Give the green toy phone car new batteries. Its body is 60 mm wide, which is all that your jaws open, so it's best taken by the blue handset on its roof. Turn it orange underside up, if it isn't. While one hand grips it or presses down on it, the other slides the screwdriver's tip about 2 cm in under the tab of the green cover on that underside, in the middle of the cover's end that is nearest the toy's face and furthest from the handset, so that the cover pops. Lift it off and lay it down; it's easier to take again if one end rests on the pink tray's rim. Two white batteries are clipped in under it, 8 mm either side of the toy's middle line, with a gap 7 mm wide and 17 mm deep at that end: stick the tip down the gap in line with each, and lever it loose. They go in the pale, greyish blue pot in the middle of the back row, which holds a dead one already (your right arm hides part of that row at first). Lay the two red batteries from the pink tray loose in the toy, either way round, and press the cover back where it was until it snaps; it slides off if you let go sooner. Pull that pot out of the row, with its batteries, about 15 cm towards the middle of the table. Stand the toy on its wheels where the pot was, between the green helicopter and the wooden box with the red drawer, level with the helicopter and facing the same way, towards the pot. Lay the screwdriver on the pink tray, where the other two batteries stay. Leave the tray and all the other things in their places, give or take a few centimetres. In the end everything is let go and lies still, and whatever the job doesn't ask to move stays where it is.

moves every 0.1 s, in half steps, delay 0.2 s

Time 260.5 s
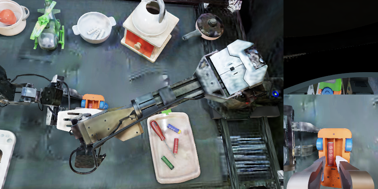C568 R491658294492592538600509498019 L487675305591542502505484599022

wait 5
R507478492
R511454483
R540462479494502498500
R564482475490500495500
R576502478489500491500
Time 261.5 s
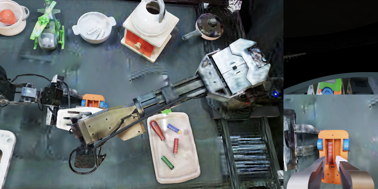C568 R495652293493593536600509496019 L487675305591542502505484599022

R584514482491500491500
R587520485491502491500
R586522482490502493500
R585522484488502493500
R587524485488504493500
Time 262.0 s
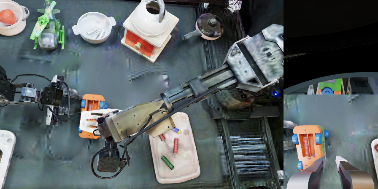C568 R510652290497596529600505493019 L487675305591542502505484599022

R585524484490504493500
R587526485490504495500
R589528485490502495500
R587528487490502495500
R589530487490504493500
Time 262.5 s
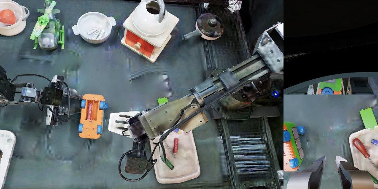C568 R527654287498598520599504489019 L487675305591542502505484599022

R591528487488504493500
R587528489490504495500
R587530489490502495500
R589530487490502495500
R583528488490502495500
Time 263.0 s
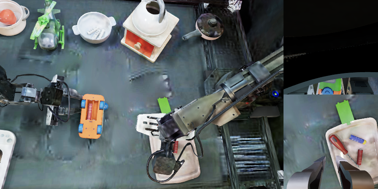C568 R544656284499599511599503485019 L487675305591542502505484599022

R563528493494500494500
R552526496496500494505
R550526498496502494505
R548526498496500494500
R542526497498500494500
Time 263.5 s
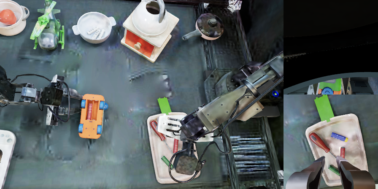C568 R557658282498600503599503484023 L487675305591542502505484599022

R536524499
R534524499500500494500
R532524500500500494500
R530524500500500494500
R530524502500500494500
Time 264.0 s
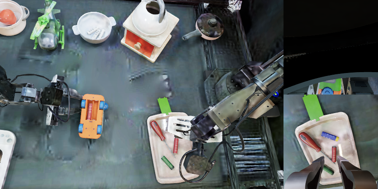C568 R562658281497600500599503483023 L487675305591542502505484599022

R528524502503498492500
R522522502503498492500
R518522503505500492500
R514522505505500492500
R514522505505500492500
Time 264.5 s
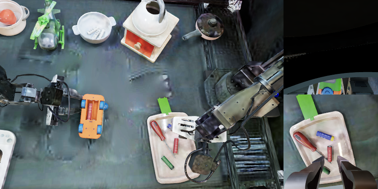C568 R564659280497600498599502483023 L487675305591542502505484599022

R514522505505498492500
R514522505505498492500
R510518503504500494500
R508514503
R504510502
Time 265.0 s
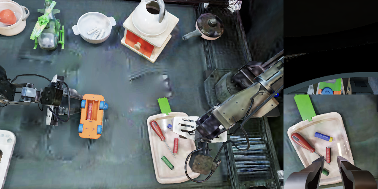C568 R565660281499600499599501483023 L487675305591542502505484599022

R500506502
R500502500
hold
hold
hold
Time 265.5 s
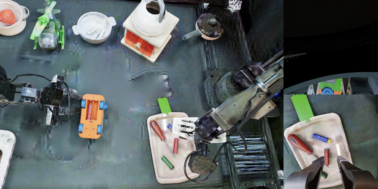C568 R566661281500600500599500483023 L487675305591542502505484599022

R493514485
R486528473
R479536460
R473532456
R478520468
R482516475
R482516477
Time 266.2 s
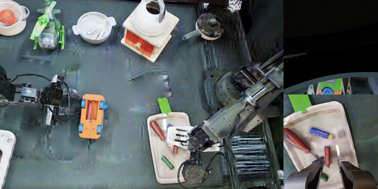C568 R563669275502600502599499483023 L487675305591542502505484599022

R485518481
R489516485
R493516491
R494508494
R494508496
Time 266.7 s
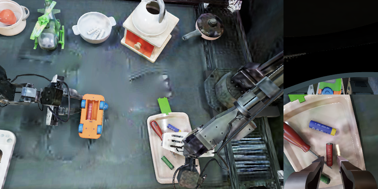C568 R562673273501600501599499483023 L487675305591542502505484599022

R496510498
R498514498
R500516500
R500510500
R500504500
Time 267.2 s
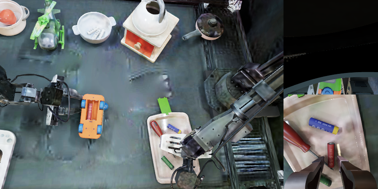C568 R561676272500600500599500483023 L487675305591542502505484599022

hold
R500500502500498500476
R500500502500498500476
R500500502500500500489
R500500502500500500489
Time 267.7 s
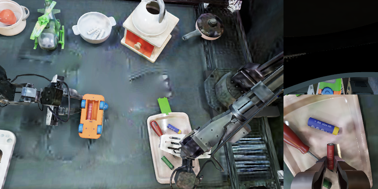C568 R561677272500600501599500483012 L487675305591542502505484599022

R500500502500500500489
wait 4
R500470502
R496438502
R476406502497494510490
R452388502497490518490
R425394512498494520490
R408404519502496520490
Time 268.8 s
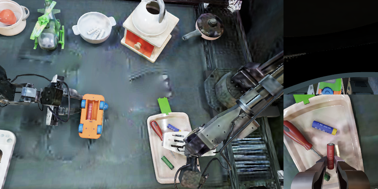C568 R558664274498600502599503488012 L487675305591542502505484599022

R404430523509498515490
R408448523513498509490
R414466520514498503490
R414480520514498499490
R410484521514500499490
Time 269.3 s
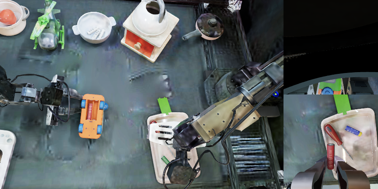C568 R542653279491599509599509493012 L487675305591542502505484599022

R412486523514502501490
R412486523514502501490
R412488523514500501490
R414488524514500501490
R412486523514500501490
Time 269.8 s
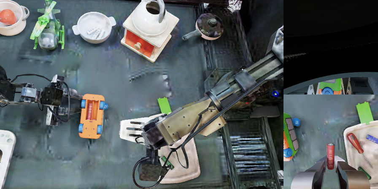C568 R525653284494598521600507495012 L487675305591542502505484599022

R412486525516498499490
R414486526516498501490
R414486526514502503490
R418488524510504505490
R426486523506504506490
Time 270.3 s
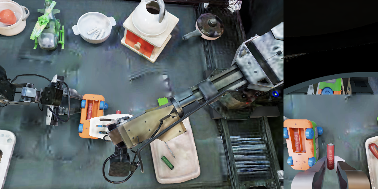C568 R506654289496594533600505498012 L487675305591542502505484599022

R440484520503504508490
R453488516503502508490
R465494513502502506490
R471496512502502506490
R475494510502502506490
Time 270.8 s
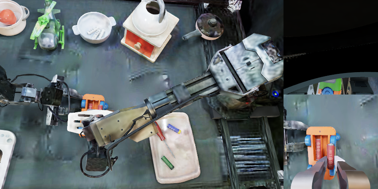C568 R497656293495593537600506498012 L487675305591542502505484599022

R481494509500502506490
R485494509500502506490
R487494507498502506490
R491500509
R493500510
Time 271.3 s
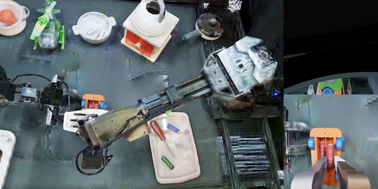C568 R495658294494593537600507498012 L487675305591542502505484599022

R495496508
R496492504
R496490504500502504514
R496490504500502502508
R496488504500502502505
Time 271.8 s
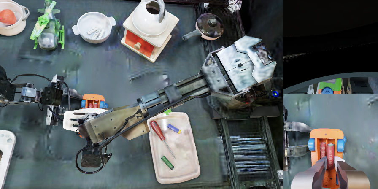C568 R495659294494593537600508498013 L487675305591542502505484599022

R498490502
R498490502
R498492502
R496492502
R496492502
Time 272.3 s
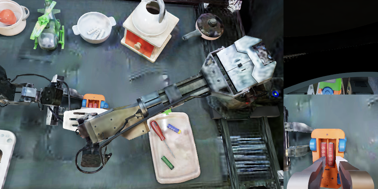C568 R495659294494593537600508498018 L487675305591542502505484599022

R496494502
R498494500
R498494500
R498494496
R498494496
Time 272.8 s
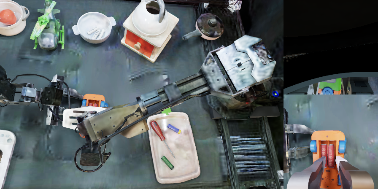C568 R494658295494593537600508497018 L487675305591542502505484599022

R498496496
R498498496
R498498496
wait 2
R510476495500498498500
R521454492498496496500
R546460501495492492500
R565478513493490489500
R575498522493490485500
R580508528489488485500
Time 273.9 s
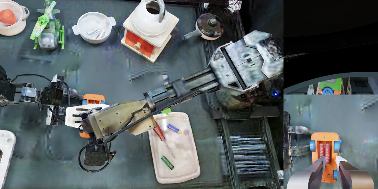C568 R500652295495594535600505500018 L487675305591542502505484599022

R582510532485486487500
R578510534485488491500
R580510534485490491500
R584514532485492491500
R582514532485494491500
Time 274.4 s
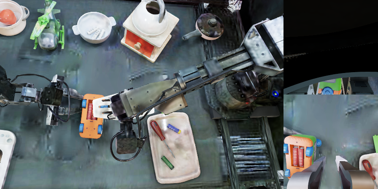C568 R516651301497597525599500511018 L487675305591542502505484599022

R582516534486494495500 L500502500500500500514
R586518533484496497500 L500500500500500500508
R584520532486496497500 L500502500500500500506
R584524530486498497506
R584530530486500497506
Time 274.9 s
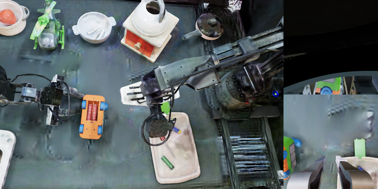C568 R534650308495599512599503517020 L488675305591542502505484599030

R580532530486500495500
R557530520490502493500
R547536516495502492524
R543540511495502490524
R541542513495502490513
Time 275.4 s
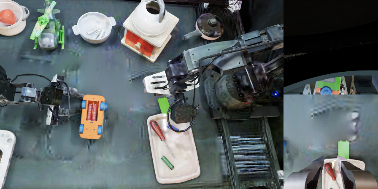C568 R544652312494600505598506517034 L488675305591542502505484599030

R537540513497504490500
R533536511497502490500
R531534508497502488500
R528530506497502490500
R528530506499502490500
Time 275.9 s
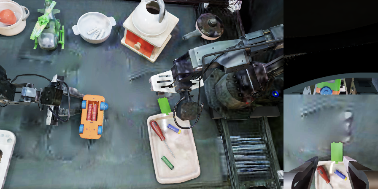C568 R549656314495600502599505516047 L488675305591542502505484599030

R528530506499502490500
R527530508497502490500
R522526506499502490500 L500502500500502500471
R518522503499502490500 L500502500500500500471
R516522501499502490500 L500500500500500500479
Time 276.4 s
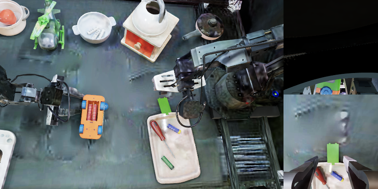C568 R552658315495600501599504516047 L488675305591542502505484599022

R516522501499502490500 L500498500500500500479
R516522503501502490500 L500498500500500500479
R516522503501502490500
R514520503501500492500
R510514501
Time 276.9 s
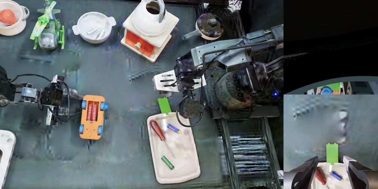C568 R553659315498600501599502515047 L488675305591542502506484599022

R506508500
hold
hold
hold
hold
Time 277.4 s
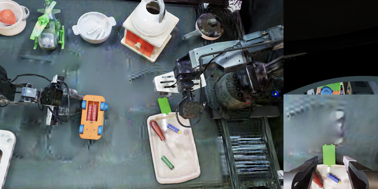C568 R554661315499600501599501515047 L488675305591542502506484599022

R499512486502498500500
R500524472504494500500
R499530460506490500500
R499532456508490501500
R499528464506492500500
R500526472
R501516486
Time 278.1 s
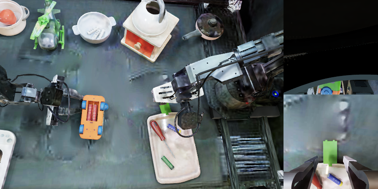C568 R554667308499600505598500519047 L488675305591542502506484599022

R501508492
R500510498
R500516498
R500520498
R500522498
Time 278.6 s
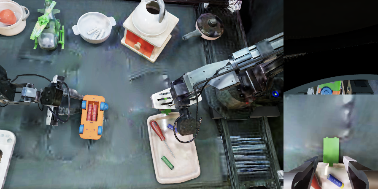C568 R553670307499600505598500520047 L488675305591542502506484599022

R502514498
R502512498
R500514498
R500514498
R502514500
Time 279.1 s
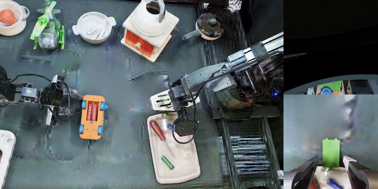C568 R553674307499600505598500520047 L488675305591542502506484599022

R502514500
R500514500
R500508498
R502504498
hold
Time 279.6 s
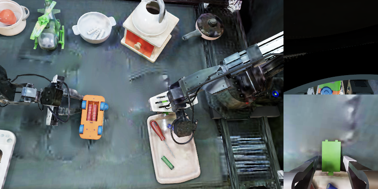C568 R553677307499600505598500520047 L488675305591542502506484599022

hold
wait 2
R500498498500500500491
R500498498500500500491
R500498500500500500495
hold
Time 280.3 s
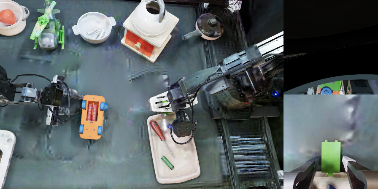C568 R554677307499600505598500520040 L488675305591542502506484599022

hold
hold
R498500500500500502483
R498500500500500502483
R500500500500500500489
R500500500500500500489
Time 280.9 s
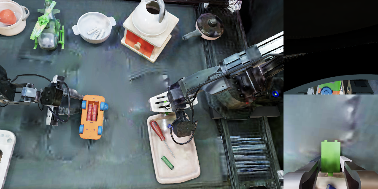C568 R554677307499600505598500520034 L488675305591542502506484599022

R500500500500500500489
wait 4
R498470500
R496438500
R475406492504498506490
R459392487507496513490
R437396481513498513490
R421402478515500509490
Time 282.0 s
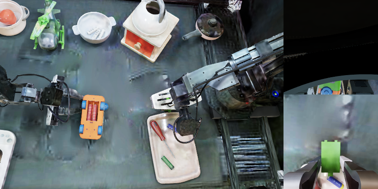C568 R552665307498600508598500521034 L488675305591542502506484599022

R413430477520502502490
R413456477522504496490
R419474478523504494490
R419482478521506494490
R417488478520508496490
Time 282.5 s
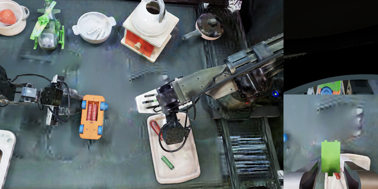C568 R536652302499597522598497519034 L488675305591542502505484599022

R417490480518508497490
R417490478518510499490
R415490478520512502490
R419490478520512502490
R417490478518512505490
